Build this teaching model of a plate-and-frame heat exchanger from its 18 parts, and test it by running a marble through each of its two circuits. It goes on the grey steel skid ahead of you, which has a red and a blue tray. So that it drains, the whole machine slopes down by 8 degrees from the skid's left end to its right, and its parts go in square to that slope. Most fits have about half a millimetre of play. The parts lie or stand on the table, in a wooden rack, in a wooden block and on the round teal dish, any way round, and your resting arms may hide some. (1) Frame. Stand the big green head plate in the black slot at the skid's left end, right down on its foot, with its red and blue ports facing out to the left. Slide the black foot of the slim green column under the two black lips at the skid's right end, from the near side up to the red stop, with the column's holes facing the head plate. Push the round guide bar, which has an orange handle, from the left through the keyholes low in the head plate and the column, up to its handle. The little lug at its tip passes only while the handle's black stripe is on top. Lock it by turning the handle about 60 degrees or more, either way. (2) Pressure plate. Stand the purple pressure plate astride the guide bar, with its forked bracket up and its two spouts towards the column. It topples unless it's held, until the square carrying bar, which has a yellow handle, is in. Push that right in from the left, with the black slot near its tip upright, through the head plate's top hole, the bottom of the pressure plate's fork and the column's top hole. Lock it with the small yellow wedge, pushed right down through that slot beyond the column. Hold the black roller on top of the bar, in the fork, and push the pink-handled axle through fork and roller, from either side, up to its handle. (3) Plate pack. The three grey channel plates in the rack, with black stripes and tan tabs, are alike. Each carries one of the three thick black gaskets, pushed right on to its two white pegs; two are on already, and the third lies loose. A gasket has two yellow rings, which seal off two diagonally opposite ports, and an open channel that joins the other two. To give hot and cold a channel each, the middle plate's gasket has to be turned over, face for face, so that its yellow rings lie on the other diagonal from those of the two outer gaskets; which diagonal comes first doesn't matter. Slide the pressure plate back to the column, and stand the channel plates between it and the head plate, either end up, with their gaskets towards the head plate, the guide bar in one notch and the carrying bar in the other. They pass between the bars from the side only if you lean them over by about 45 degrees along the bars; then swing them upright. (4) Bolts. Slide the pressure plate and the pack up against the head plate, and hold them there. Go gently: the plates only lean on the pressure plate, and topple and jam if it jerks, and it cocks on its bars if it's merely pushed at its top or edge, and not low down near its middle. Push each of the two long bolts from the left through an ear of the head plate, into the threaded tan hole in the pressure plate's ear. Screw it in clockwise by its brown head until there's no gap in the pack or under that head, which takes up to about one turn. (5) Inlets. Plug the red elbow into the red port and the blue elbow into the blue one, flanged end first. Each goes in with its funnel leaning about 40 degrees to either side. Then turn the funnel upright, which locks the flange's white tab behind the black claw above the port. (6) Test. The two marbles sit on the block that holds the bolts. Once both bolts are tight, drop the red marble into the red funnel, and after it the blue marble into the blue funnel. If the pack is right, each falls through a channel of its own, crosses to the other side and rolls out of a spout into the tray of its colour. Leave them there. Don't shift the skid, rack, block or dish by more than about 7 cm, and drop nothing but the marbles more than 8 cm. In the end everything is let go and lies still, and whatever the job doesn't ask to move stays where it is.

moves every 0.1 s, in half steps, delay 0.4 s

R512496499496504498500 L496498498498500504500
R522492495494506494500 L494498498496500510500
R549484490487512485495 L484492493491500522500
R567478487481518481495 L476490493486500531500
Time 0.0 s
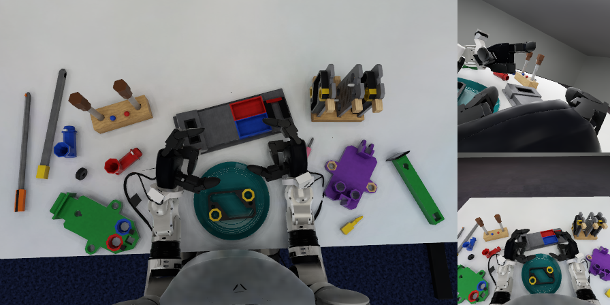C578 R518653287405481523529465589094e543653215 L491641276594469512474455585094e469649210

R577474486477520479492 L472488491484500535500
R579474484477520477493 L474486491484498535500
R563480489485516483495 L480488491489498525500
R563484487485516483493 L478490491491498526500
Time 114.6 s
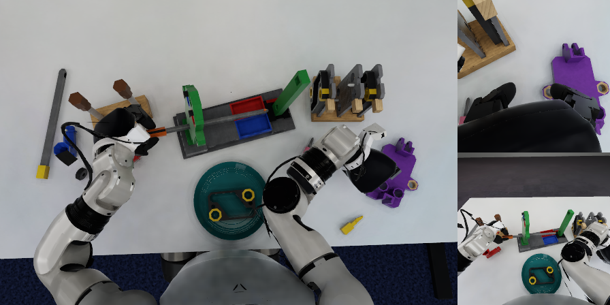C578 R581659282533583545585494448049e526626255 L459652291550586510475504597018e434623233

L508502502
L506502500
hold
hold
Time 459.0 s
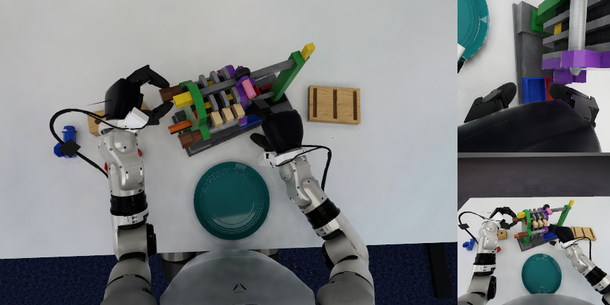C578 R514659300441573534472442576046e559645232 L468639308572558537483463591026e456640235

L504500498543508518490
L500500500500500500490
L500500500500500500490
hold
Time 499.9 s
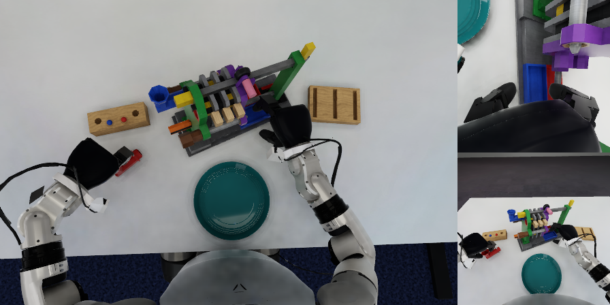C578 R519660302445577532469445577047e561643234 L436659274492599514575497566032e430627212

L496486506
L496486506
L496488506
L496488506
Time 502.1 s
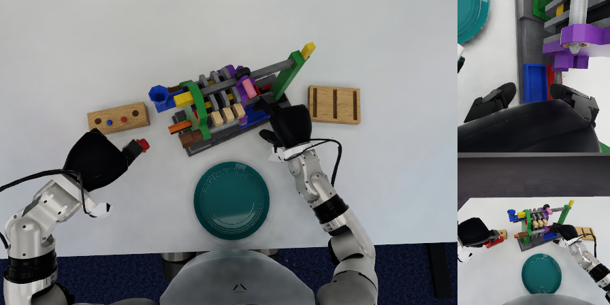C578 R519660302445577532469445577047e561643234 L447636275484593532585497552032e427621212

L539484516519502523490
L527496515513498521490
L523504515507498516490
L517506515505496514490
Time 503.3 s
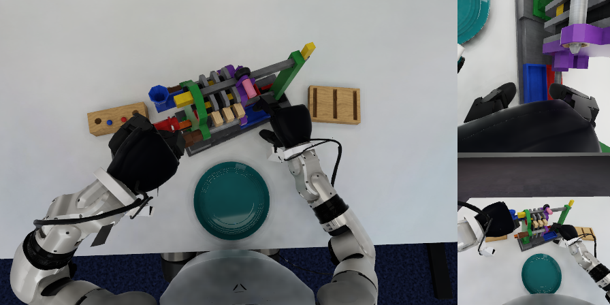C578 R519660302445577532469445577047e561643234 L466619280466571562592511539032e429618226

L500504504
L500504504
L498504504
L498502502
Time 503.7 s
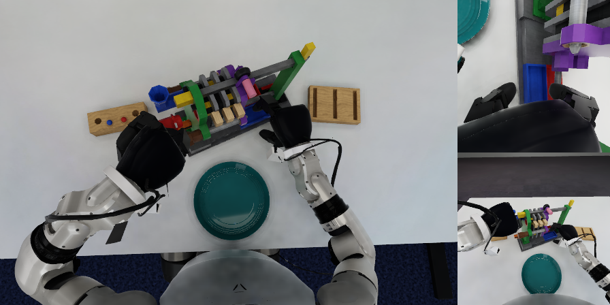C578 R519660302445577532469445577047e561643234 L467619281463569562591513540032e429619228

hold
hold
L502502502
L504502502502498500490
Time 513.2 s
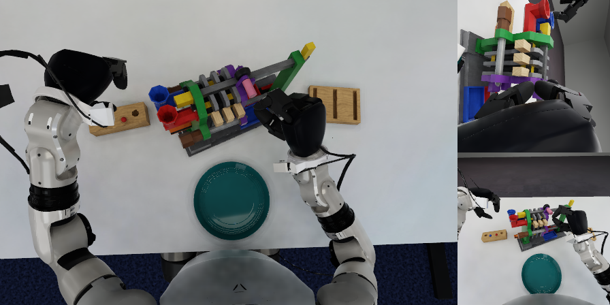C578 R514623297424536555487410541000e562643232 L448624301511599509539487591029e435618239

R498502502 L474562503502472494500
R498504502 L478556501502474496500
L482546501500478498500
L486538501500482498500
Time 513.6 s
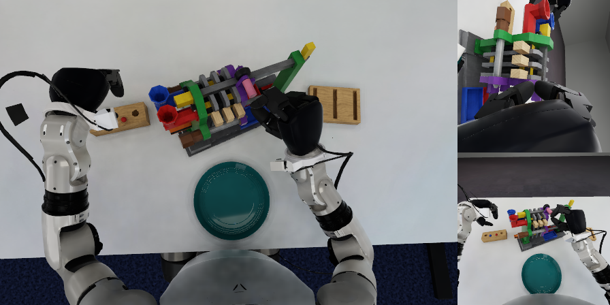C578 R513623297424536554486410541000e561643233 L444636301515598511522486597029e436624235

L488534501500486500500
L492530500500490500500
L494522500500492500500
L496520500
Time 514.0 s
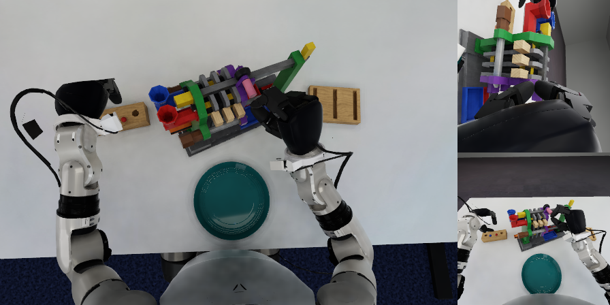C578 R513623298425537554486410541000e561643233 L440645302517598513506485599029e438629233

L496518500500494500500
L496520500498494500500
L498520500498494502500
L498518498498496502500
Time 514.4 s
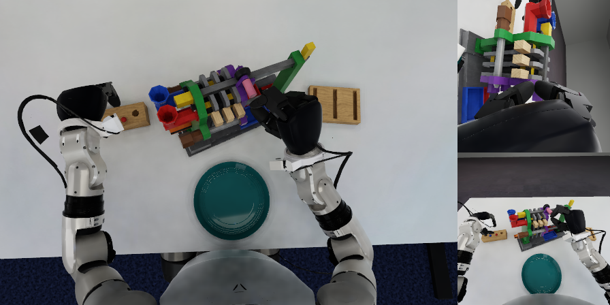C578 R513623298425537554486410541000e561643233 L438650302517597515499485599029e439631232

L500512498
L502506498
L504504500
L504504500
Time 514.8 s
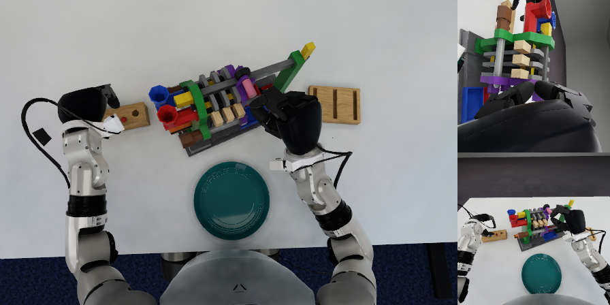C578 R513623298425537554486410541000e561643233 L437653302517597515494486599029e440632232

L504504500
hold
hold
hold
hold
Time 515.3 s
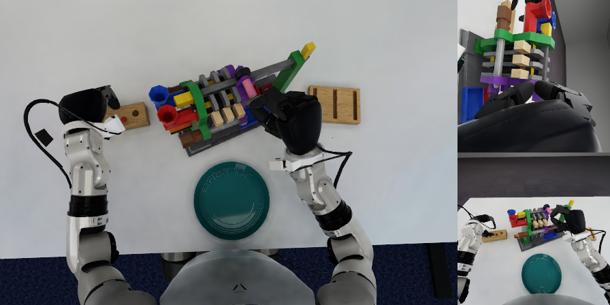C578 R513623298425537554486410541000e561643233 L437653301517597515494486599029e440632232

hold
R500498502
R498500504
R498500506
R496500508
R496500510
R496502510
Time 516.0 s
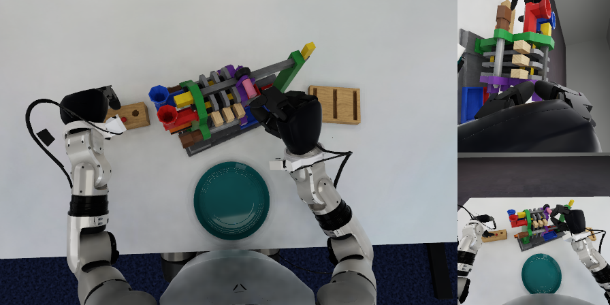C578 R513623298425537554486410541000e561643234 L437654301516598514494486599029e440632232

R498502508
R498500506
R498500504
R500500504
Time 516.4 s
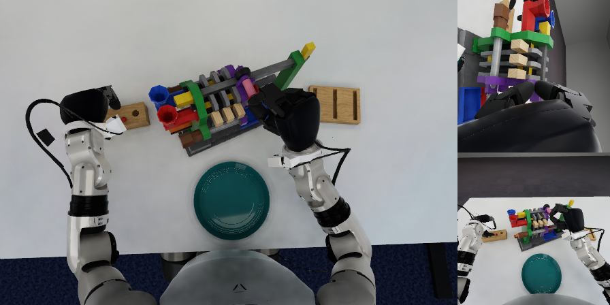C578 R512623299425537554485410541000e560643235 L437654301517598514494486599029e440632232

hold
hold
hold
hold
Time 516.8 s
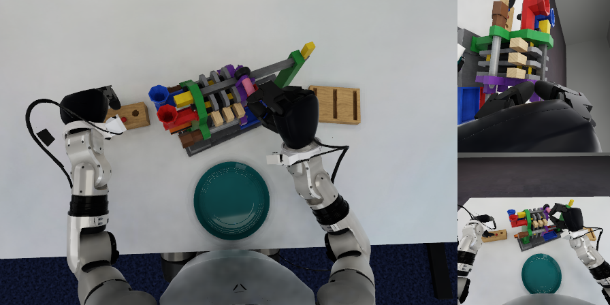C578 R511623300425537554485410541000e559642236 L437654301517598514494486599029e440632232

L502506500
L502512502
L504516502
L502514502
L502514502
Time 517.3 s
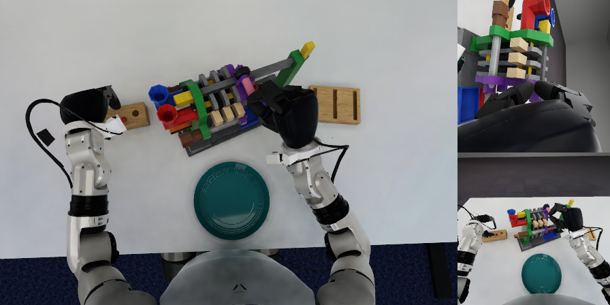C578 R511623300425537554485410541000e559642236 L438654302517598515494486599029e440632232

L500516502
L502516504
L502516502
L502514502
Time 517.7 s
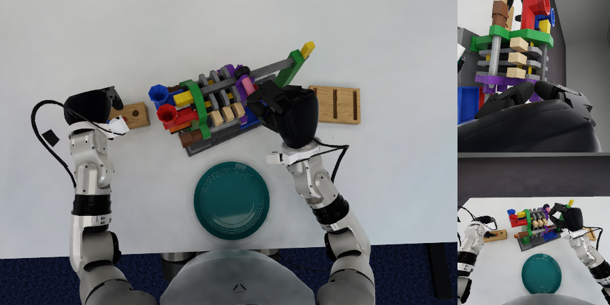C578 R511623300425537554485410541000e559642236 L438656302517597515494486599029e441633233

L502510502
L500512502
L500512500
L500512500
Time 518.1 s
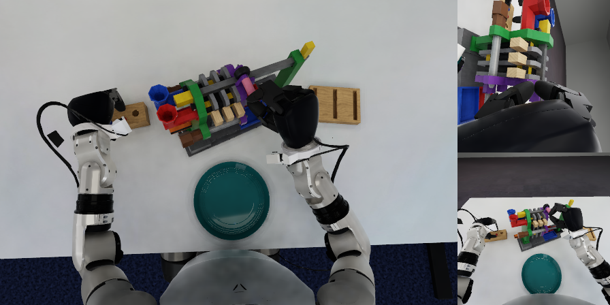C578 R511623300425537554485410541000e559642236 L438659302517598515494486599029e442633233

L502510500
L500510500
L500508500
L500506500
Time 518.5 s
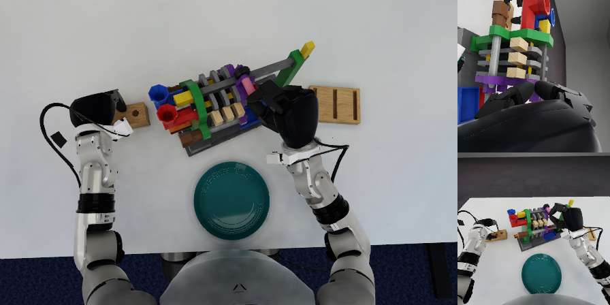C578 R511623300425537554485410541000e559642236 L438660302516598515494486599028e442634233

hold
hold
hold
hold
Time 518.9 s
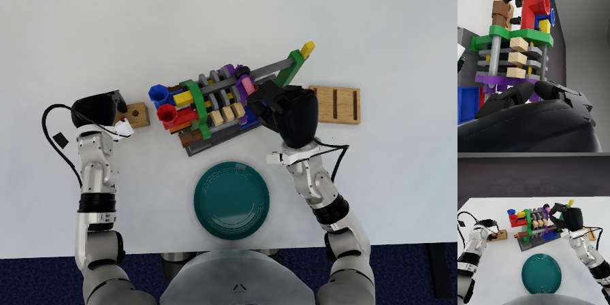C578 R511623300425537554485410541000e559642236 L438662302516598515494486599028e443634233

L500500500500500500493
L500500500502500500493
L500498500502500500492
L500498500500500500495
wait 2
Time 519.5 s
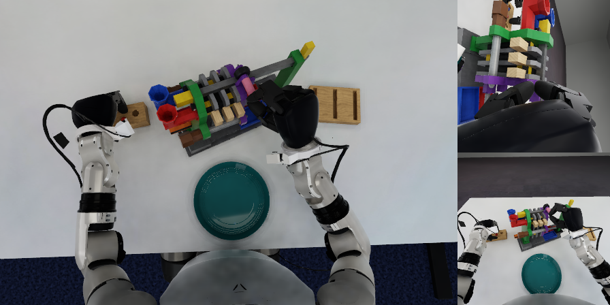C578 R511623300425537554485410541000e559642236 L438662302516598514494486599025e443634233

hold
hold
L500500500500500500493
L500500500500500500493
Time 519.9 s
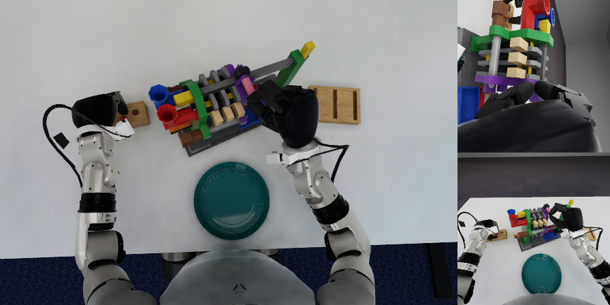C578 R511623300425537554485410541000e559642236 L439662302516598515494486599020e443634233

L500500500500500500491
L500500500500500500492
L500500500500500500493
L500500500500500500495
L500500500500500500495
L500502500500500500495
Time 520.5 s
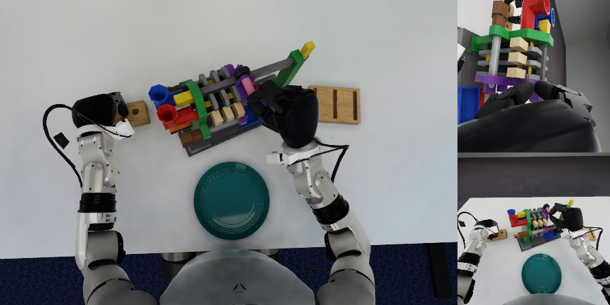C578 R511623300425537554485410541000e559642236 L439662302516598515494486599011e443634233

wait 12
R502498492 L500494500
R505498486 L500488500
R517494477498498506514 L500470498
R529488471496496510507 L500454498502500498494
R548482470489496519515 L507434488502506492494
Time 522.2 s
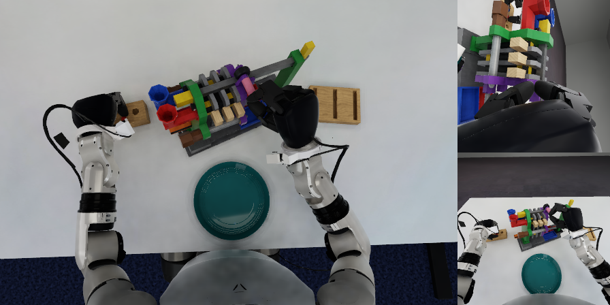C578 R512623300425537555485410541000e560642235 L439662303516598515494486599010e443634233

R555474471485494525515 L513424479503512486494
R559478473483496527528 L521418471503518482494
R555484475483498527525 L528420467503522480494
R547490476485498523520 L526428469503522482494
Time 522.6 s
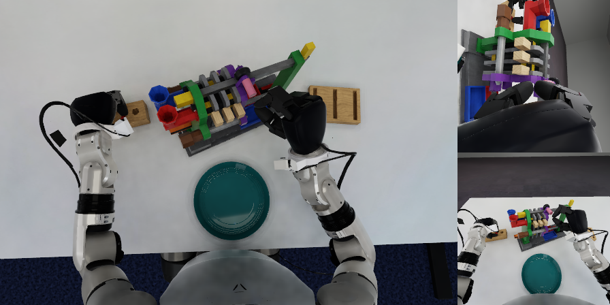C578 R516623297424536553489411544002e562643232 L439658302517598513496487599010e441633232

R545500476485498521526 L525426473501522482494
R547508476485498521522 L523422477501520482494
R543510476485498519517 L523424479501520482494
R541510480485496517516 L521422485501518484494
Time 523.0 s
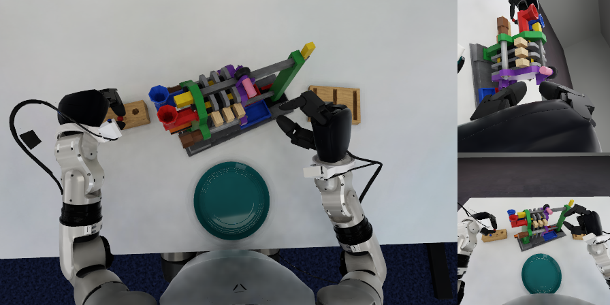C578 R527621293418530549503417556021e567643224 L443644296529595511506487599010e437630230

R539516484485496517513 L521418489499518484494
R535516488487496515510 L518422491499516486494
R528514491489498513508 L520426495495514486494
R520510493492498510507 L522426497493514486494
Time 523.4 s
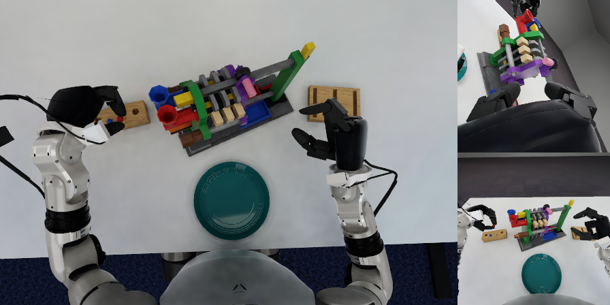C578 R534623290415525546512424564036e569643218 L447633293538592507516487598010e436627231

R516510493494498506506 L522432499493512486494
R510506494496498504505 L534444496487514485494
R506504496498498502505 L546448496483516487494
R502502496500500500505 L542458496483514489494
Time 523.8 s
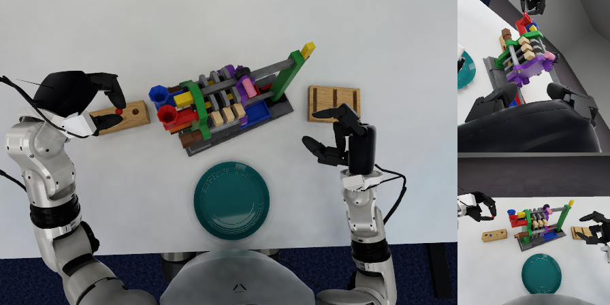C578 R540626288412521543517430569042e570642215 L452619293545589502526485596010e435621236

R502502496500500500505 L554484495478510493494
R502500496500500498505 L562502493474508497494
R502500496500500498505 L560506493478506499494
R500500496500500500505 L544514496482502503494
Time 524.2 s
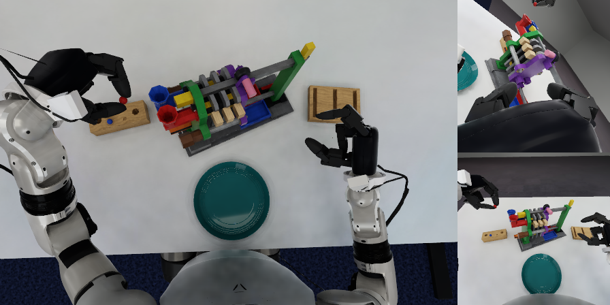C578 R541627288411520542519432571043e570642214 L460606293551585491535489593010e438614244

R498500498500500500505 L532522498486500505494
R498498498502500500505 L526522497490500506494
R500500500500500500505 L520518499492500504494
R500500500500500500505 L512508499
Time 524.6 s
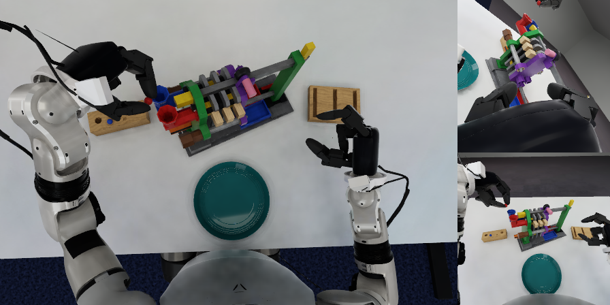C578 R542627287412520542519433571043e570642213 L470607292552582477539501592010e441612248

R500500500500500500505 L506508500
R500500500500500500505 L504510500
R500500500500500500505 L504514500
R500500500500500500505 L502514500
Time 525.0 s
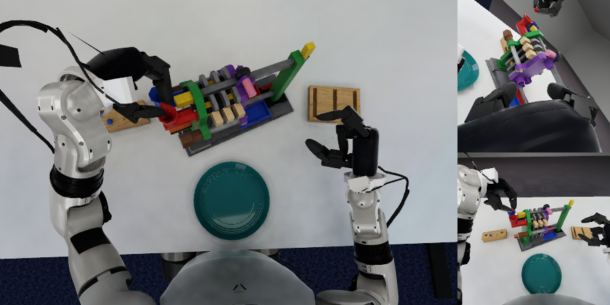C578 R541627287411520542519432571043e570642213 L473611292550582473539507592010e443612249

R500500500500500500505 L500512500
R500500500500500500505 L500510500
R500500500500500500505 L500504502
R500500500500500500505
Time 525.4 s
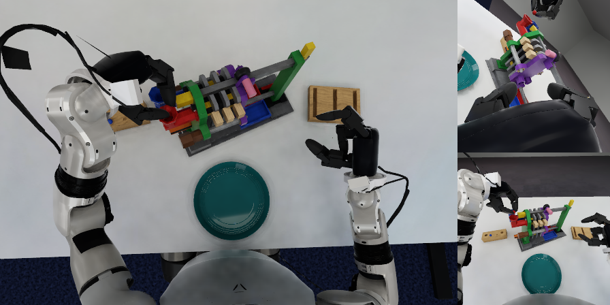C578 R541627287411520542519432571043e570642213 L474613292549582472539508592010e443614249

hold
hold
L500498500500498500523
L500498500500498500523
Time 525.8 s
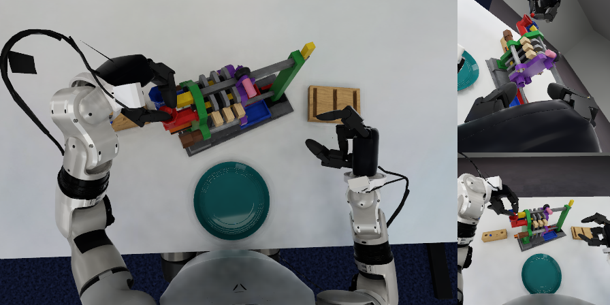C578 R541627287411520542519432571043e570642213 L474615292549582472539508592010e443615249

L500498500500498500517
L502498500500500500512
L502498500500500500509
L502498500500500500507
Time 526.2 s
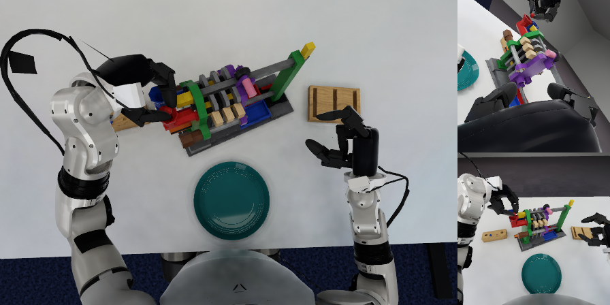C578 R541627287411520542519432571043e570642213 L474615292550582472538508592016e443615249

L500500500500500500506
L500500500500500500506
L500500500500500500506
L500500500500500500505
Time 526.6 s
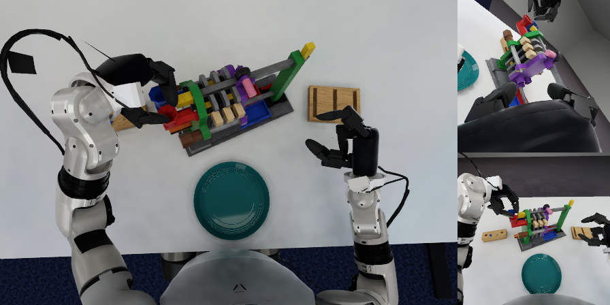C578 R541627287411520542519432571043e570642213 L474615292550582472538508592022e443615249

L500500500500500500505
L500500500500500500505
L500500500500500500505
L500500500500500500505
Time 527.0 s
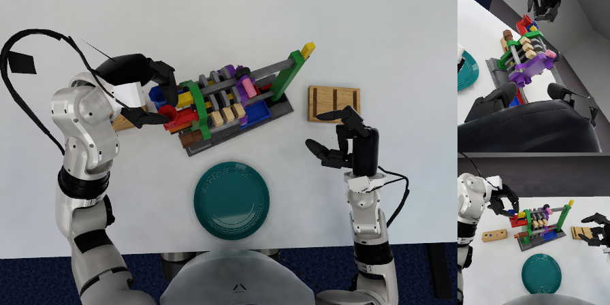C578 R541627287411520542519432571043e570642213 L474615292550582472538508592022e443615249

L500500500500500500505
L500500500500500500505
L500500500500500500505
L500500500500500500505
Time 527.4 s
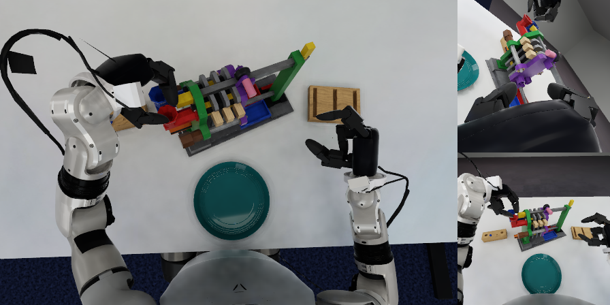C578 R541627287411520542519432571043e570642213 L474615292550582472538508592022e443615249

L500500500500500500505
L500500500500500500505
L500500500500500500505
L500500500500500500505
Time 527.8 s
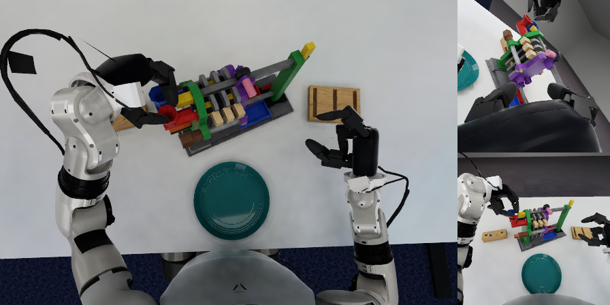C578 R541627287411520542519432571043e570642213 L474615292550582472538508592022e443615249

L500492500500500500505
L500486500500500500505
L492472500500500502505
L484462501500496502505
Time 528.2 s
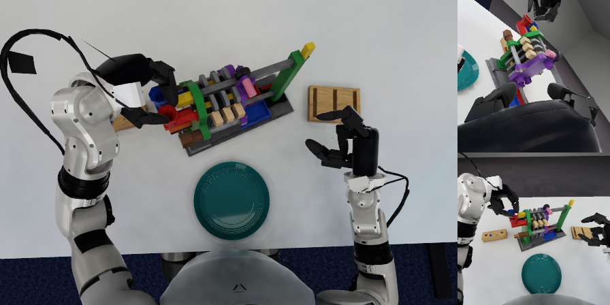C578 R541627287411520542519432571043e570642213 L474615292550582472538508592022e443615249

L458464506506494506500
L437474511510492510500
L421492512513490513500
L421508512515490515500
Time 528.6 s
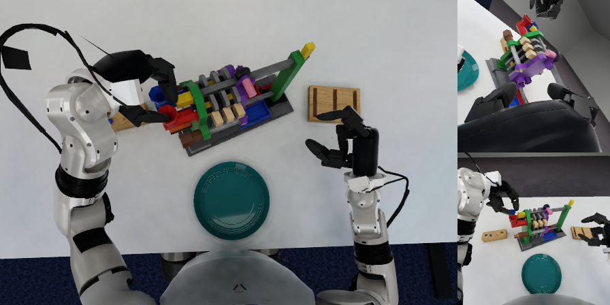C578 R541627287411520542519432571043e570642213 L474611292549583473539507592023e443613249

L431514509515492515500
L437528509515494517500
L437540509515494517500
L441540509515494517500
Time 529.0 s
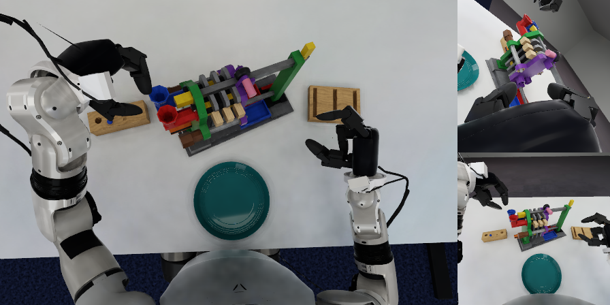C578 R541627287411520542519432571043e570642213 L463608293543588481533504594023e440609247

L445544509517494517500
L447552509517494519500
L454552508515494517500
L455552510515494517500
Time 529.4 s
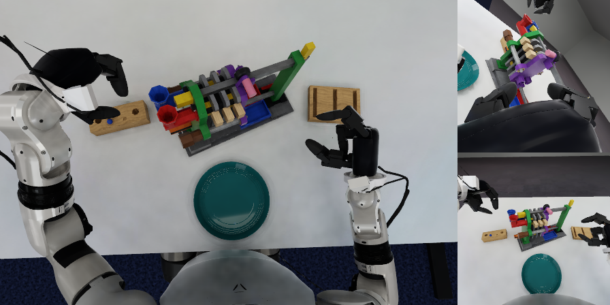C578 R541627287411520542519432571043e570642213 L453614295535593489529500596023e435613242

L455558510513494517500
L459558510511494515500
L463560510511496515500
L465568512511496515500
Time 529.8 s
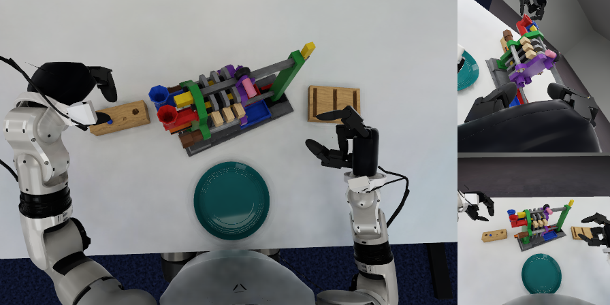C578 R541627287411520542519432571043e570642213 L445624296525597498527495596023e433617237

L465566510511496515500
L470560509509496512500
L476550507508496510500
L480542505504498506500
